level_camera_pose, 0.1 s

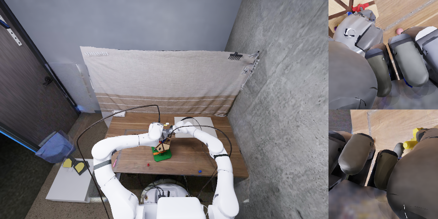R -24 1113 672, -20 82 53, 95 4 31, 25, tips -13 -150 234, -9 -178 233, 4 -138 136, 28 -137 128, 36 -151 114. L -15 940 573, -5 98 -21, -27 19 94, 72, tips -64 129 223, -64 213 223, -24 140 124, -1 144 121, 16 150 113. Camera 1317, 1 74 67, 100 -1 0
R494778418480582553595504531025t500500500i500500500m500500500r500500500l500500500 L496735393495598479473519594072t500500500i500500500m500500500r500500500l500500500

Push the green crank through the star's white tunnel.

R494778418479582553595504531027t500499500i500501500 L489740393496598479468518593058t503508500i504490501
